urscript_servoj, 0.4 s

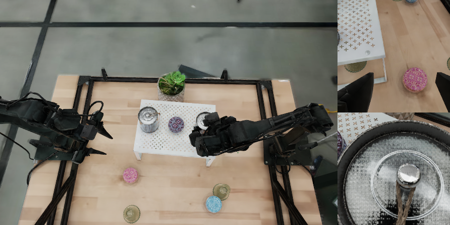R joints 13 93 80 -63 45 72, 44 -115 205, 64 31 -70, 44 -90 0, 75. L joints -13 39 49 -52 0 1, -57 246 243, -19 -73 -66, -97 25 0, 56. Camera -305 20 1041, 43 1 -90, 2 -100 0
servoj([0.2295, 1.6160, 1.3875, -1.1033, 0.7810, 1.2585]) # right
rq_move(15) # right
servoj([-0.2229, 0.6728, 0.8551, -0.9123, 0.0073, 0.0164]) # left
rq_move(77) # left

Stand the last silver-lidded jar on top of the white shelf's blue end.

servoj([0.2292, 1.6189, 1.3913, -1.1045, 0.7810, 1.2581]) # right
rq_move(0) # right
rq_move(78) # left
